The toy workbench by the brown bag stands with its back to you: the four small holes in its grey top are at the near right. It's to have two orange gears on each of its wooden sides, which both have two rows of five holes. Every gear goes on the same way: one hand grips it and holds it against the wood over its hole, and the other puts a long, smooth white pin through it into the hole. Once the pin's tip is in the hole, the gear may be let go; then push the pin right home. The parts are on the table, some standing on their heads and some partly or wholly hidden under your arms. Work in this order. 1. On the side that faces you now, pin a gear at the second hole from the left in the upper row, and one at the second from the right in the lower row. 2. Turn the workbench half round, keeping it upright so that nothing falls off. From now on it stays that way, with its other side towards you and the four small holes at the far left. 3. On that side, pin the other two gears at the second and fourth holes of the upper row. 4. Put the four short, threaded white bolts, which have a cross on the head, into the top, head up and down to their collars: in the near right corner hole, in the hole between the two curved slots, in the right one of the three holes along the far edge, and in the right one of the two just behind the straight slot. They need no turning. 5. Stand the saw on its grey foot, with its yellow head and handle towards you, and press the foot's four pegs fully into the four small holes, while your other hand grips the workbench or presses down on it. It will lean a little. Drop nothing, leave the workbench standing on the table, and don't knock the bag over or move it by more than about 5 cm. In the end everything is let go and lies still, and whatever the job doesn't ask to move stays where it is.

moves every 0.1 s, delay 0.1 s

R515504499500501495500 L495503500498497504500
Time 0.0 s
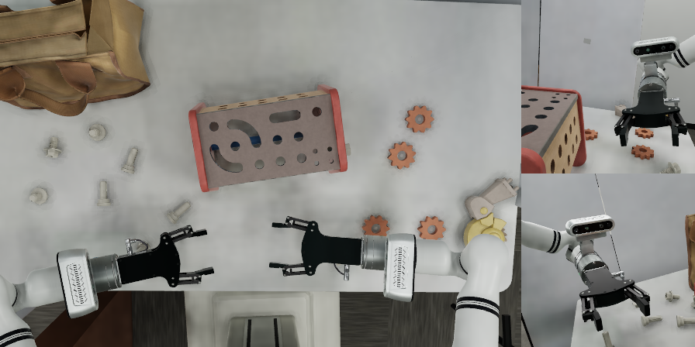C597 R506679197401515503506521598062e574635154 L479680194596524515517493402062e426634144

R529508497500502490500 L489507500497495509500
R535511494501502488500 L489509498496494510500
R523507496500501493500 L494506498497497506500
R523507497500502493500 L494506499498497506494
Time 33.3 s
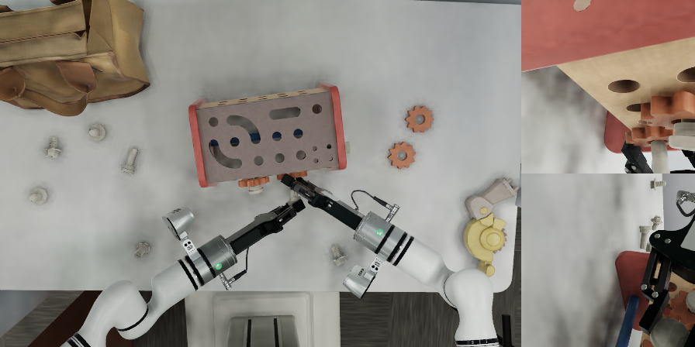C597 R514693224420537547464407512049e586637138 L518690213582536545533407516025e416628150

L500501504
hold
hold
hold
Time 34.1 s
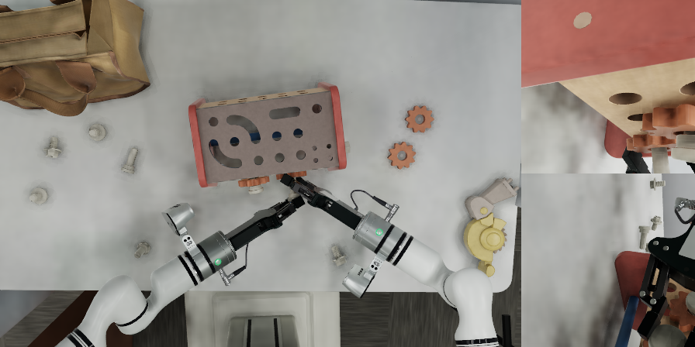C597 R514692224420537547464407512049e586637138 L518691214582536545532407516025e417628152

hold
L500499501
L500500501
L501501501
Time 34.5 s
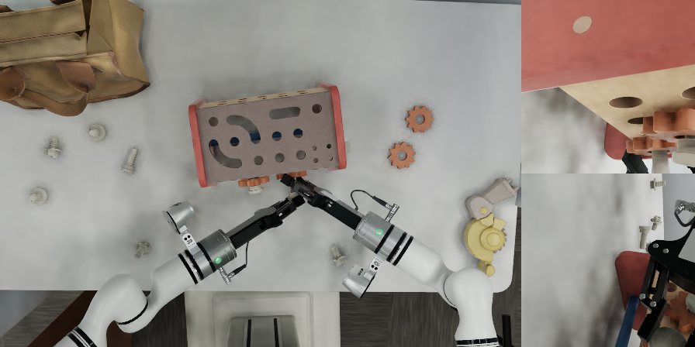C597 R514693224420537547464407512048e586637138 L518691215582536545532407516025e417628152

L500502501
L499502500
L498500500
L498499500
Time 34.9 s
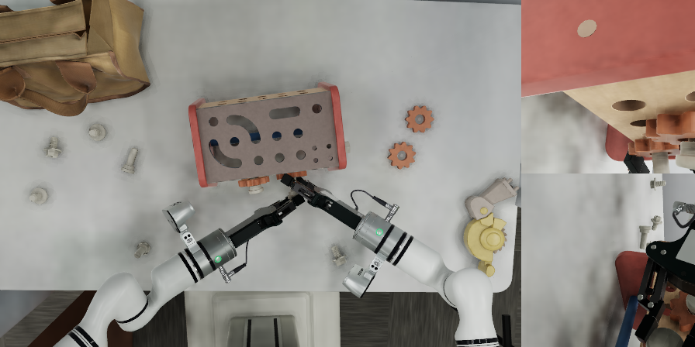C597 R514693224420537547464407512048e586637138 L518691215582536545532407516025e417628153

L499499501
L499499502
L500500502
L500501501
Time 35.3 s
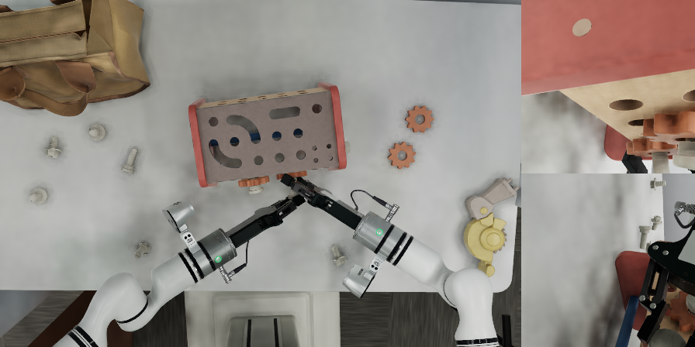C597 R514693224420537547464407512048e586637138 L518691215582536545532407516025e417628153

L499502501
L499502501
L499500502
L499499502
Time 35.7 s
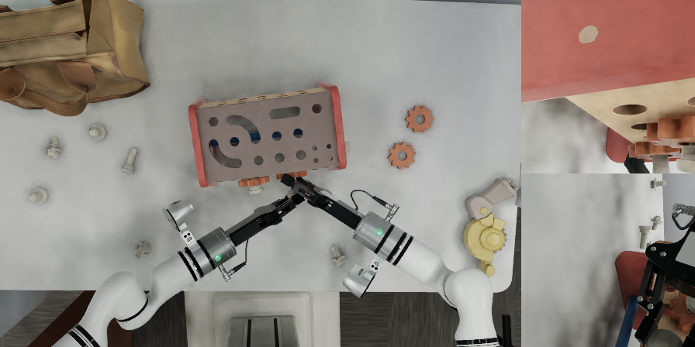C597 R514693224420537547464407512048e586637138 L518691216582536545532407516025e418628153

L499500504
L498501506
L498501504
hold
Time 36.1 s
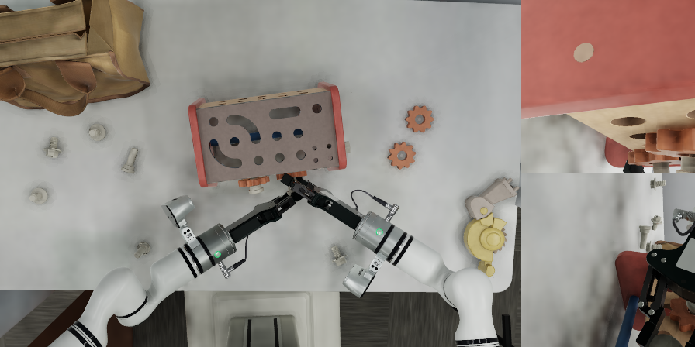C597 R514693224420537547464407512048e586637138 L518691217582536545532407516025e418627154

hold
hold
R500500500500500500514
hold
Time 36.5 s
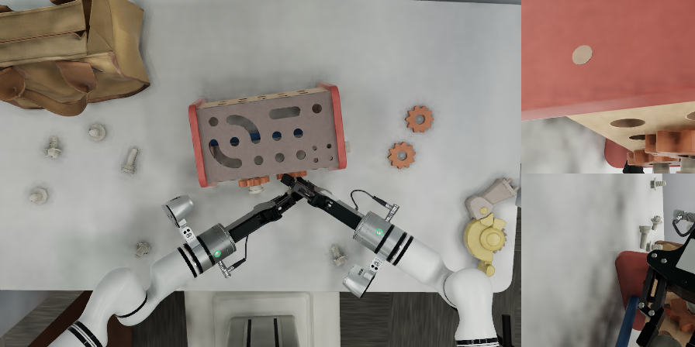C597 R514693224420537547464407512050e586637138 L518691217582536545532407516025e418627154

R500500500500500500496
R500500500500500500491
R500500500500500500495
hold
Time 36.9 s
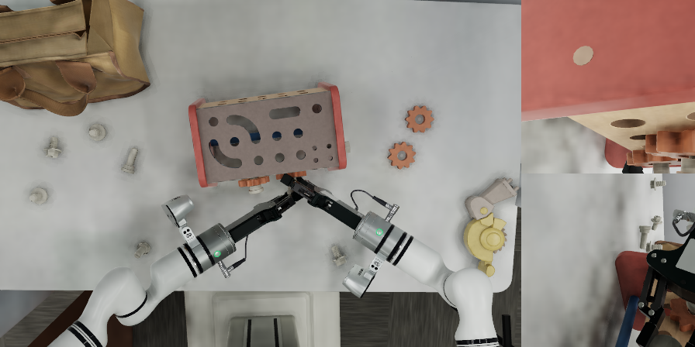C597 R514693224420537547464407512050e586637138 L518691217582536545532407516025e418627154

hold
hold
R500500500500500500511
R500500500500500500511
R500500500500500500506
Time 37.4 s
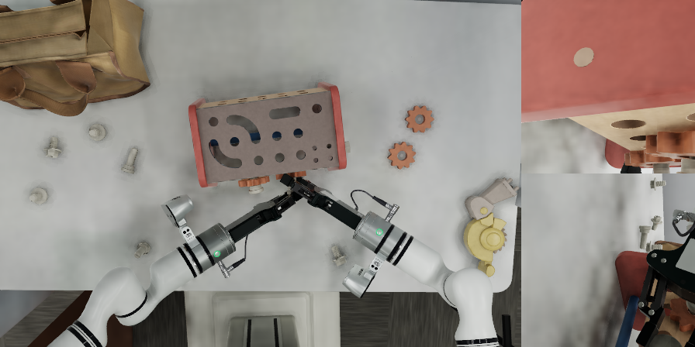C597 R514693224420537547464407512057e586637138 L518691217582536545532407516025e418627154

hold
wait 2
R509496495
R516492490 L500500501
R514496492
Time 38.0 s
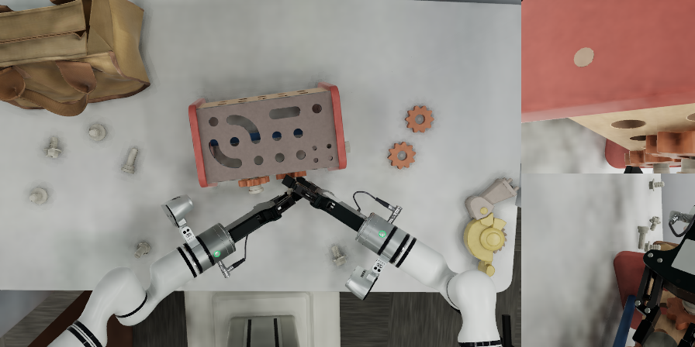C597 R516691223420537547464407511061e587636137 L518691217582536545532407516025e418627155

R512497493 L500500502
R511494493 L500500503
R512496493 L500500502
R510496495 L500500502
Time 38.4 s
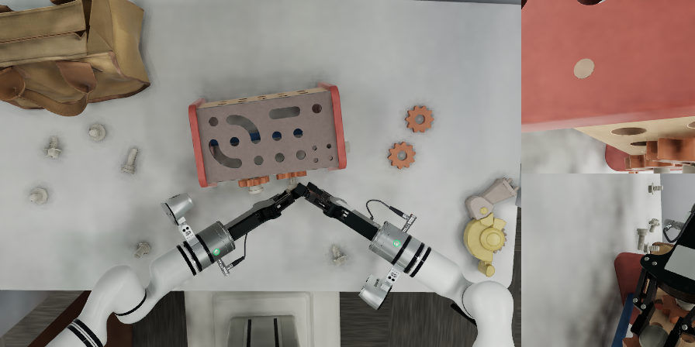C597 R521689220420537547464408511061e591635133 L518692218582536545532407516025e418627155

R507497497
R504498498 L500501503
R501499499 L500501505
L500501505
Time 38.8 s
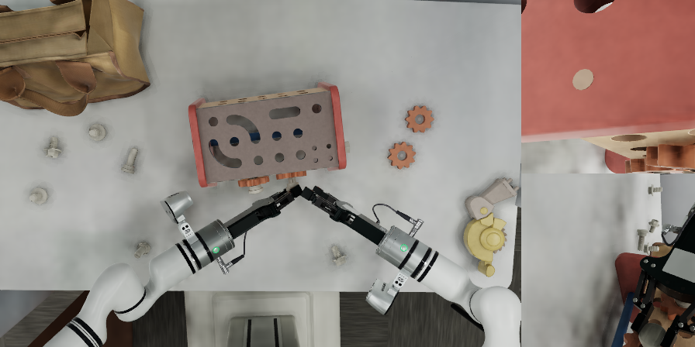C597 R523689219420537547464408511061e592634132 L517692219582536545532407516025e418627156

L500501504
L501501505
L501501505
L501500502
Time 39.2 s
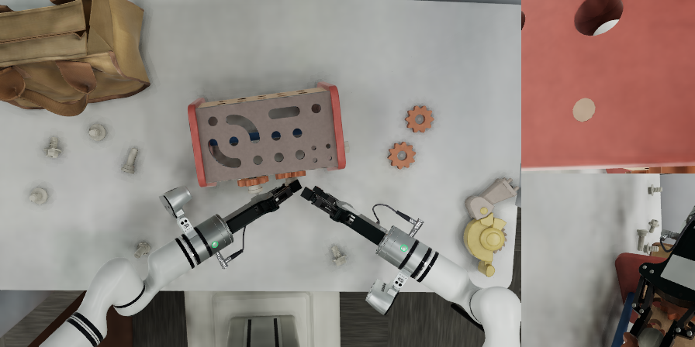C597 R523689218420537547464408511061e592634132 L517692221582536545533407516025e419626157

hold
hold
hold
R506493503500499494500 L501500501500500500514
R511486505501497488500 L501500501500500500505
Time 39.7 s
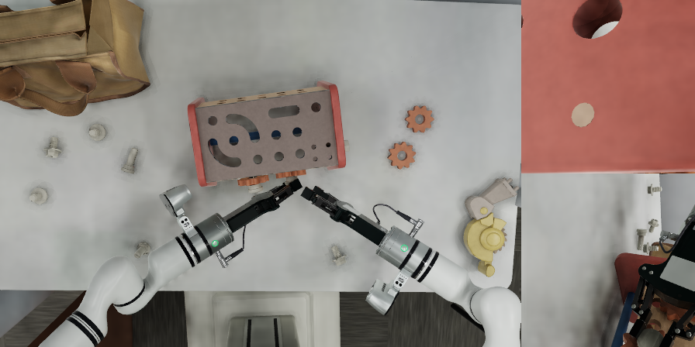C597 R523688219420538547463408512061e593633132 L517692222582536545533407516026e420626158

R517485507502496485500 L498498497500500500511
R518487506502496485500 L496497493500500499506
R518485507503496485500 L489494488500500501505
R517486506502496485500 L485491483500500503500
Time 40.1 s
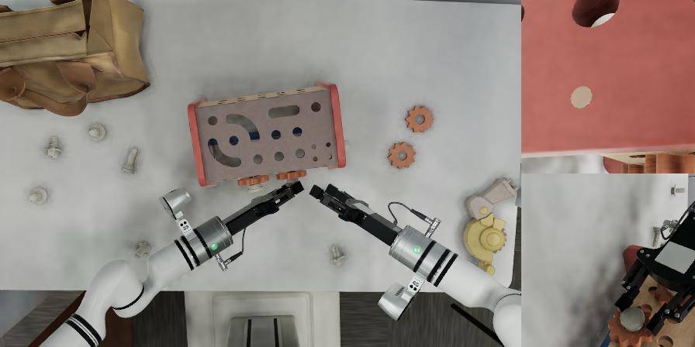C597 R528681221426552543447416510061e604625135 L517691220582536545532407516037e417625157

R517485507502496484500 L481487487499501509500
R517485507502496484500 L476485493497502514500
R516485509503495485500 L475479498497503517500
R514486508502495485500 L474479500498503519500
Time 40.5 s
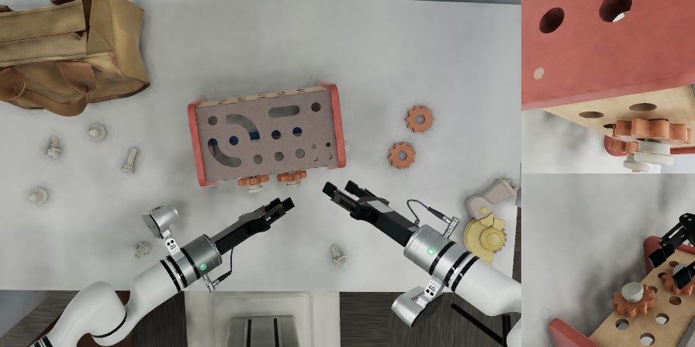C597 R534674223436565541431428506061e612614143 L511684214578548541544412519038e406617157

R510488509501496485500 L475477501498503519500
R508489511502496485500e499483526 L475477501498503520500
R505490512502495486496e494486528 L476476505498504520500
R502491514502495486500 L477477506498504519500
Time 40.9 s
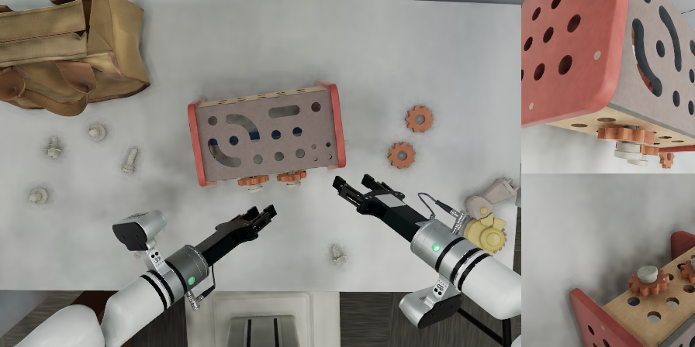C597 R537670227449577539417444502060e613606154 L502675212564569534566428521038e403594171

R499493516502496486491 L478478513499503518500
R498495517502496486493 L481481515498503518500
R495496518501496486490 L482484522498503518500
R492497518501496486493 L485485526499504516500e534460509
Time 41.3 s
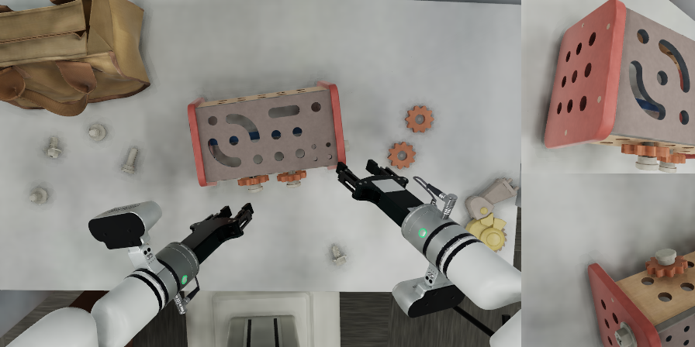C597 R538668233463585538408462497050e608600167 L491670215543586527585451521038e414567183

R490497519501495487491 L487488529498503516495e522489506
R491498518501495487494 L482498525495500517495
R491498518501496487491 L483502522494501517494
R490498516501496488493 L486501521495502516500
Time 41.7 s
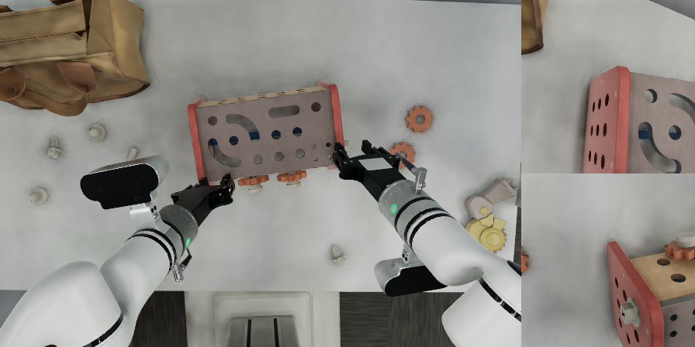C597 R536667241479591537402481492039e597595179 L483667228521595522595475518033e425559187

R492498510501497492500 L494501512497502509500e513519508
R493499507501498494493 L495502509498502508500e510521506
R496501508500498493494 L485506512497501510500
R495500508500497494500 L490503511498502509500
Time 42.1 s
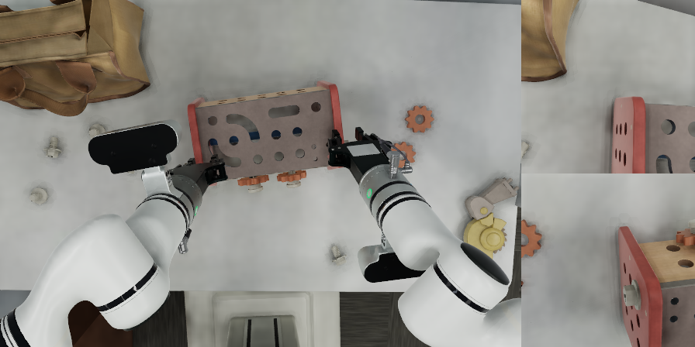C597 R534667245489592537401493489030e588592186 L478667235506598518598491516031e433565190

R495500506501498495500 L497500508498502507500
R497500503500499497500 L498501504499501504500
R497503501 L499504502499500502500e504512502
R499506501 L498506502e503514502
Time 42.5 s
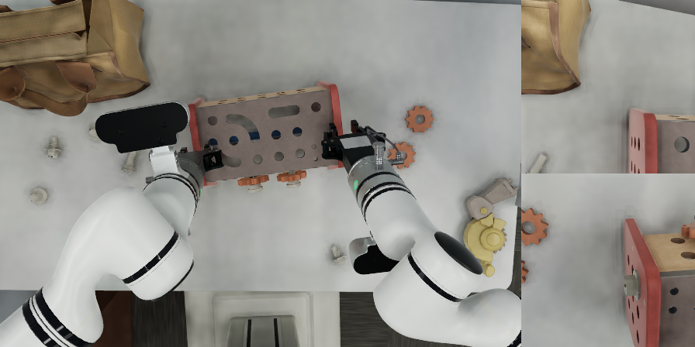C597 R533667247493593537401498487028e582591188 L476667238498599516599499515031e440568192

R499506501500499499500 L496509502499500503500
R500506501 L498507501
R499506501 L500506502
R499505500 L498505503500501502500
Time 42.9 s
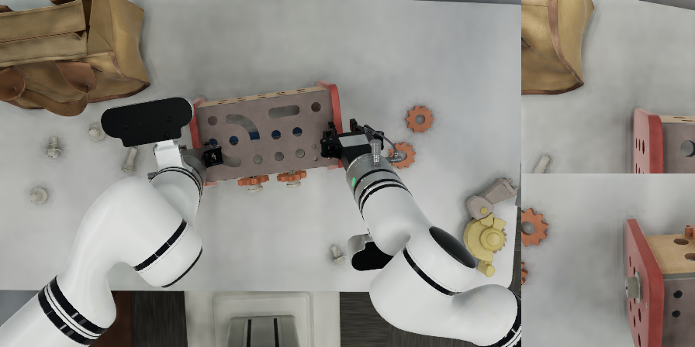C597 R532669248494593537401499486028e582592188 L476669239496599515599502515031e442571192

R500505500500500499500 L497505503
R500504500 L499503501
R499502500
hold
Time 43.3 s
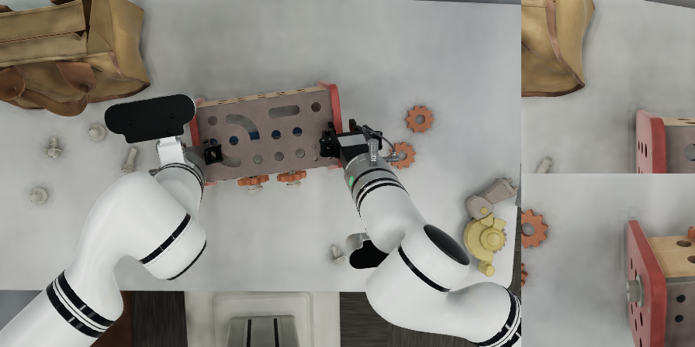C597 R533670248495593537401500486028e581593188 L475671239495599515599503514031e443573192

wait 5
R500506501 L500506501
R500512501 L500512501
R500511499500499500493 L500511499500500501490
R500508499500499500493 L500507499500500500490
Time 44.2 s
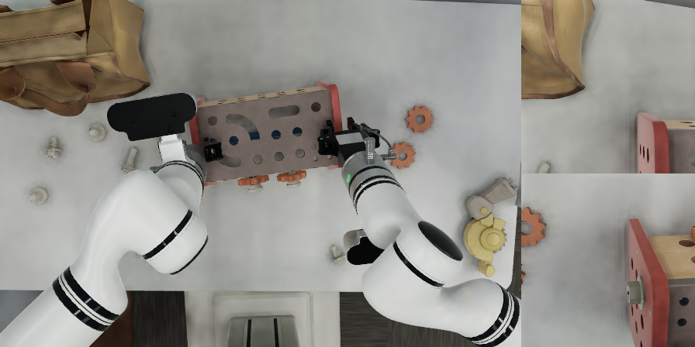C597 R532673248495593537401500486027e580594188 L475674240494599515599504514029e444574192

R500504499500500500485 L501503500500500500483
R500502499500500500489 L499502499500500500488
R501501499500500500494 L499501499500500500493e498504500
hold
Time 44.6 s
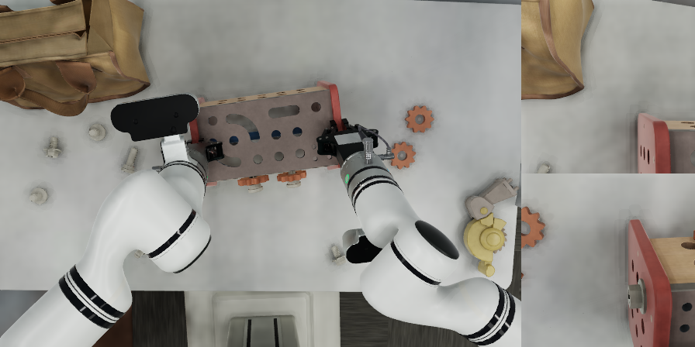C597 R532674248494592538401500485013e581595188 L475675240494599516599504514013e444575192

hold
hold
R501501499500500500487 L500501499500500500487
R501501499500500500487 L500501499500500500487
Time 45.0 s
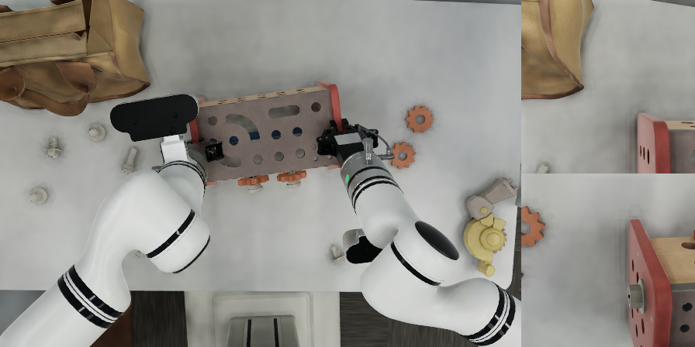C597 R532674248494592538401500485013e581595188 L475675240494599516599504514013e444576192

R501501499499500500488 L500500499499500500487
hold
hold
R500498499 L500498499
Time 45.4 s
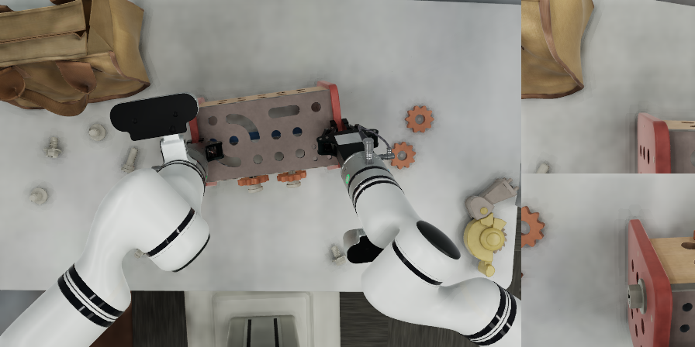C597 R532674248494592538401500485013e581595188 L475675240494599515599504514013e444576192

R500495499 L500495499
R500494500500497499490 L500494494500497500490
R499493503501494499490 L501492490501494500490
R497494505501489500490 L502493483501489500490
